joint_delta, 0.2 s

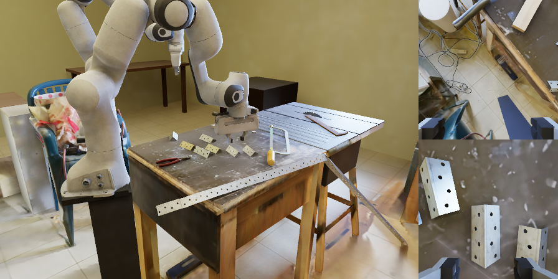R joints -18 31 28 -126 -30 151 -19, 533 -173 69, 0 -1 -100, 100 10 0, 47. L joints -2 -20 15 -147 7 128 68, 404 369 290, 0 0 -100, -28 -96 0, 77. Camera 42 -1251 521, 30 88 -36, 95 -32 0

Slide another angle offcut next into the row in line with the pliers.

R496500505500511500489501 L500500500500500500500501
